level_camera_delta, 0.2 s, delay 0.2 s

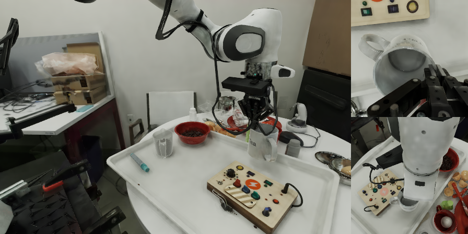R 249 278 540, 0 100 -1, -54 1 84, 6. Camera 425, -2 39 92, 100 6 0

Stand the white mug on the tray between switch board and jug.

R454500523501500500495
